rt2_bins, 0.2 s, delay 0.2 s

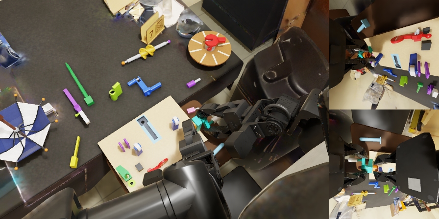R 314 -81 56, 53 34 -77, 80 8 59, 47. L 318 -42 70, 61 -45 -66, 74 1 67, 23. Camera 134 182 787, 35 -24 -91, -58 -82 0

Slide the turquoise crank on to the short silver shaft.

0 128 128 128 128 128 128 84 128 128 128 128 128 128 255
